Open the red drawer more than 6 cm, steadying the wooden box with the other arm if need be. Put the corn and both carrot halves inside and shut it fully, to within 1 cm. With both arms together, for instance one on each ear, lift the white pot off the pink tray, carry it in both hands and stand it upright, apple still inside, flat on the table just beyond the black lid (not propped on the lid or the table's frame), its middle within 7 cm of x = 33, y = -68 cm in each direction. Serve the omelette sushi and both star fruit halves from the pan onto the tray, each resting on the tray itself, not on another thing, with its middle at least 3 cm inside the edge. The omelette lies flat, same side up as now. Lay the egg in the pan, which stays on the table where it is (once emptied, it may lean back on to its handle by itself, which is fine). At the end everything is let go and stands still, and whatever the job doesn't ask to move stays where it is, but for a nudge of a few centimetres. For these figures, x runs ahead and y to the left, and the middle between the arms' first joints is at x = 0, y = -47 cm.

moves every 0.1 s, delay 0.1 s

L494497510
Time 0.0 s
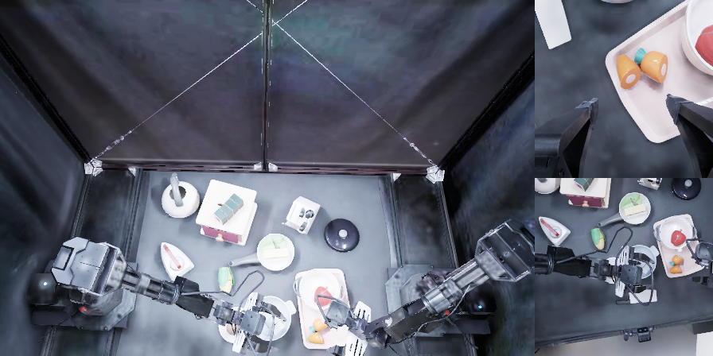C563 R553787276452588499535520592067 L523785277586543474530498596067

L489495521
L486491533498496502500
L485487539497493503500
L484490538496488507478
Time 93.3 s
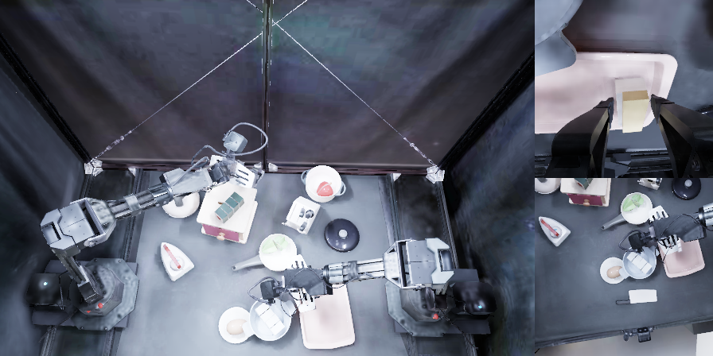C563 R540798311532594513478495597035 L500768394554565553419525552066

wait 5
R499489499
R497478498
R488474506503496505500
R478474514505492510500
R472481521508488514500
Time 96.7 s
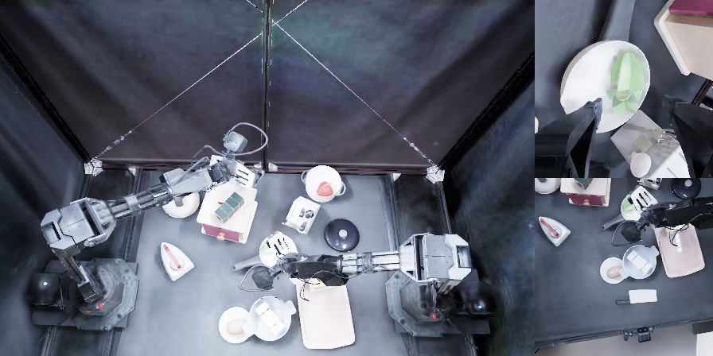C563 R517790334473585545449448569059 L500768394554565553419525552066

hold
hold
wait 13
R496506503500502500500
R492512506500504500500
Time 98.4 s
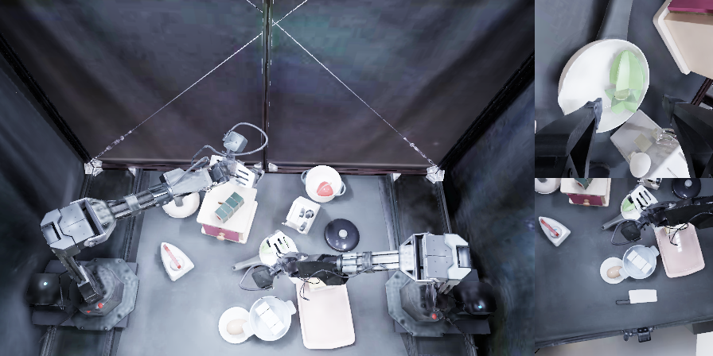C563 R517791335474585545450448569059 L500768394554565553419525552066

R491513508500503500500
R491511508
R494506506
R494505504
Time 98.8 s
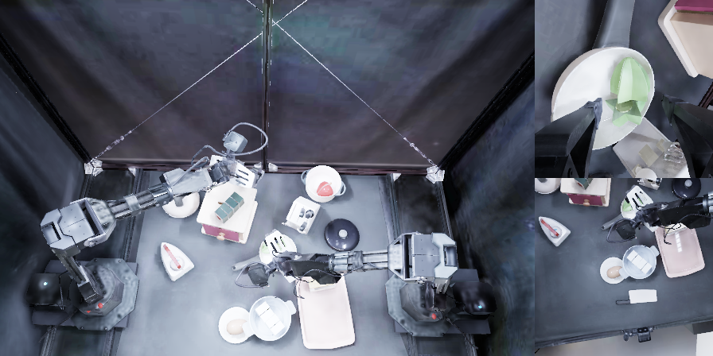C563 R515796337476586546452449571059 L500768394554565553419525552066

R494504504
R494505505
R495502504
R496501503
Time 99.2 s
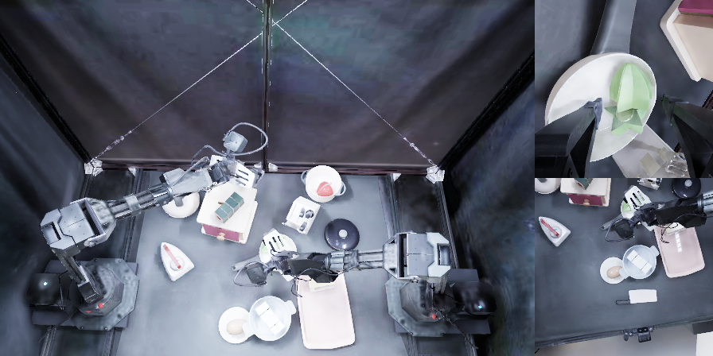C563 R514798339476586546452449571059 L500768394554565553419525552066

R496502503
R495502504
R495503504
R495501503
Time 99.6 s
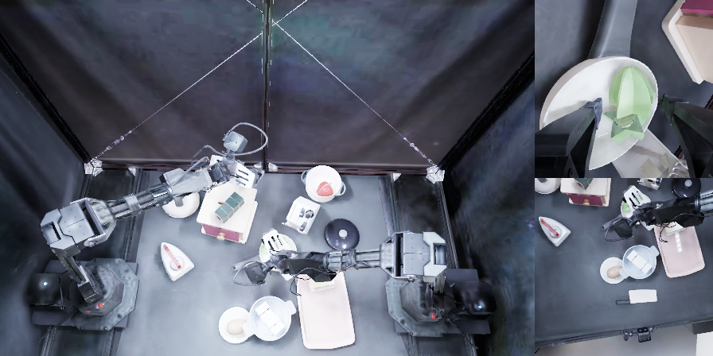C563 R513800340476586546452449571059 L500768394554565553419525552066

R496500502
R498499501
hold
hold
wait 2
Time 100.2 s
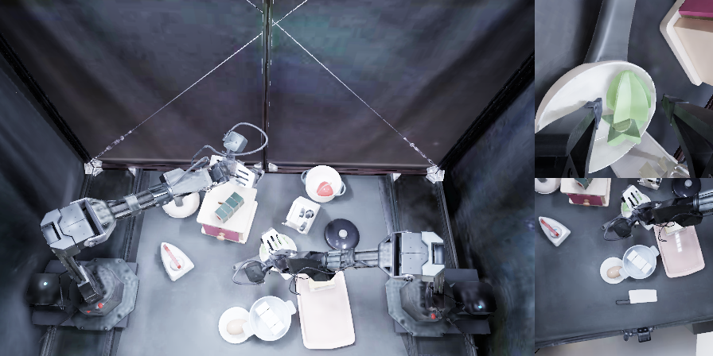C563 R512800340475585546452448571059 L500768394554565553419525552066

R498499500500500501460
R499500501500501500460
R499499500500500500460
R499498500500500500462
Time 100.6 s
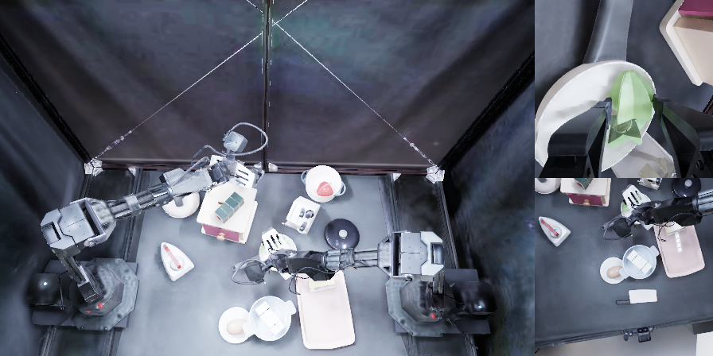C563 R512800340476585546453448571039 L500768394554565553419525552066

R499498500500500501463
R500499500501499500463
hold
hold
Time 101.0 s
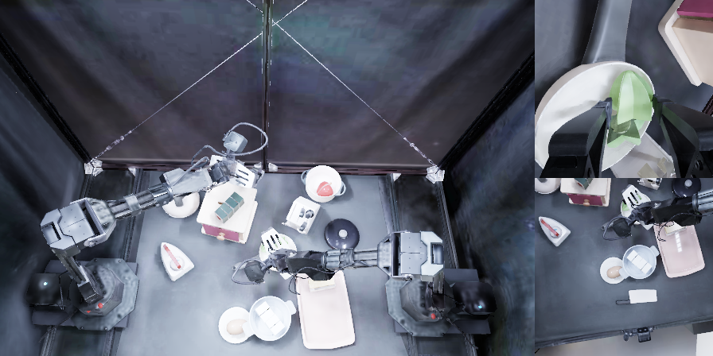C563 R512800340475585546452448571039 L500768394554565553419525552066

hold
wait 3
R502488497
R504477495
R508468488499501500490
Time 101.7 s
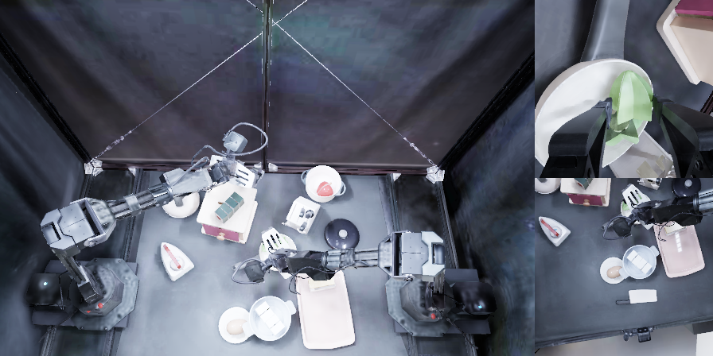C563 R513797341476585547453448571039 L500768394554565553419525552066

R510465481499502501490
R515474471499504500490
R520484465498506500490
R516493473498504499490
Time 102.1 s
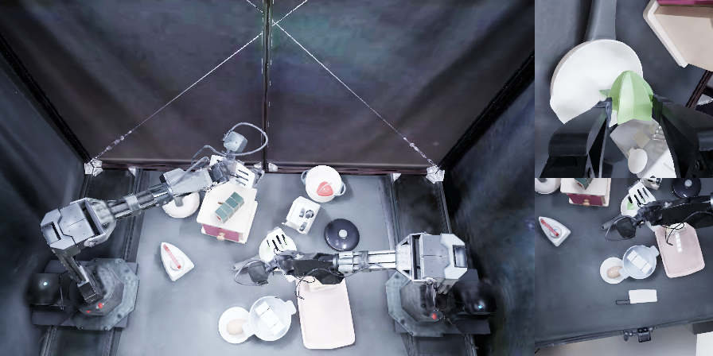C563 R517788333478585547458448574039 L500768394554565553419525552066

R518496473499505499490
R522497471499507499490
R517499474499504499490
R517500473498504499490
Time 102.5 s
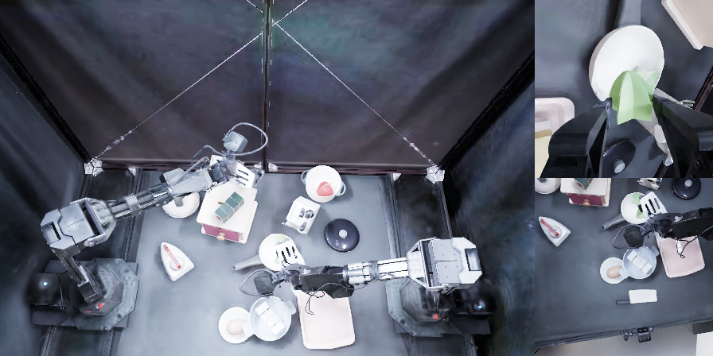C563 R523786324482586547463449578039 L500768394554565553419525552066

R521500471498507499490
R517500476499505499490
R518501473499505498490
R521502470498507499490
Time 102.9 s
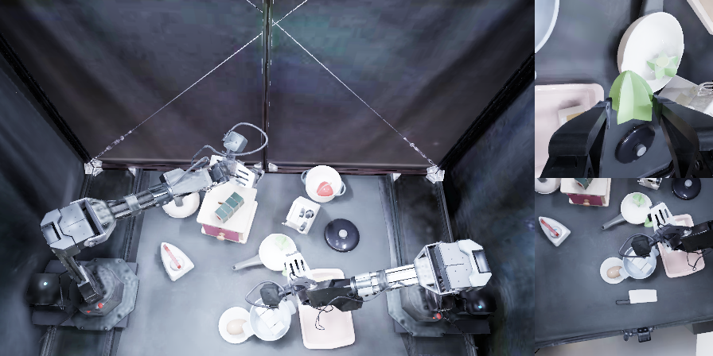C563 R528785316486587547470451582039 L500768394554565553419525552066

R518502475499505499490
R518503474499504498490
R522504471499506498490
R518504476499504499490
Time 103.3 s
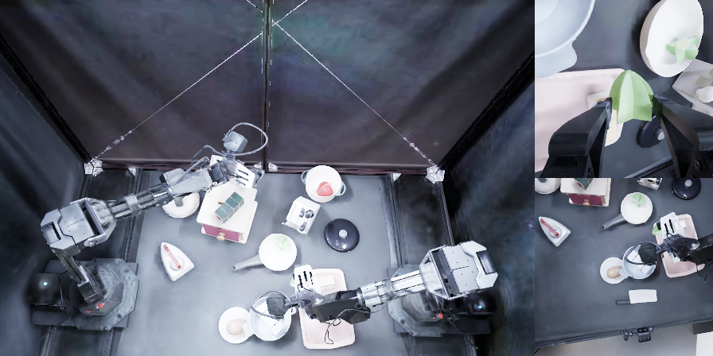C563 R534786307490588547478452585039 L500768394554565553419525552066

R519504474499504498490
R523505472498507498490
R519504477499505498490
R519505475499505498490
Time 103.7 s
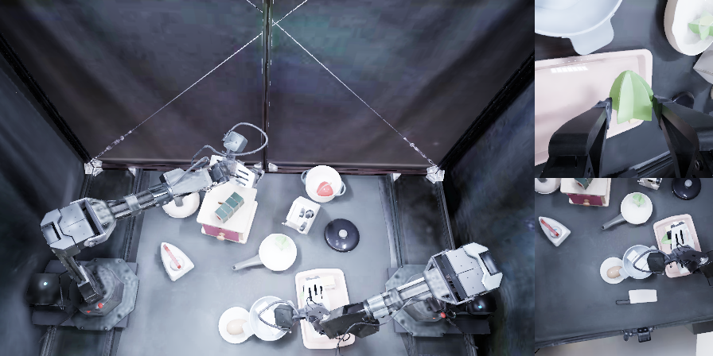C563 R540786299494589545484454587039 L500768394554565553419525552066

R522506472499507498490
R518506476499504498490
R520508475499504498490
R523510472499506498490
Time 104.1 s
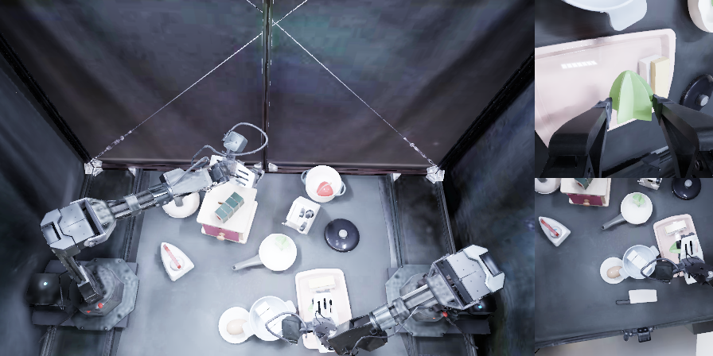C563 R545787290497590544491456589039 L500768394554565553419525552066

R519509478500505498490
R517512480500503497490
R517515483500504497490
R516515483501503497490
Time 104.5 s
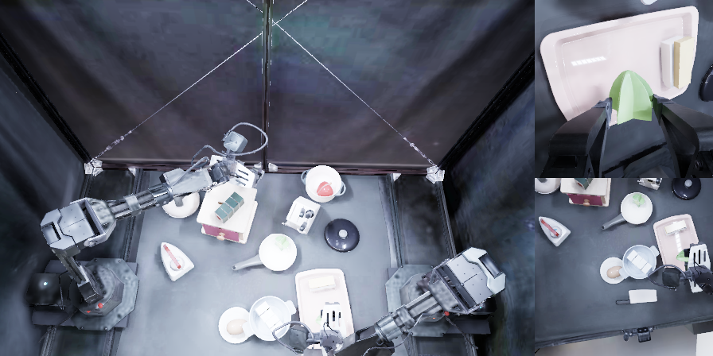C563 R550789283500591542498458591039 L500768394554565553419525552066

R512517489501501497490
R508519495
R505519499
R505514500
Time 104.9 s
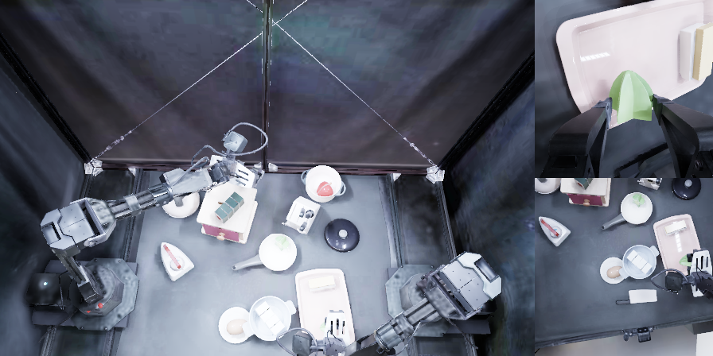C563 R552794280502591542500458591039 L500768394554565553419525552066

R505512500
R504512500
R504512500
R504513501
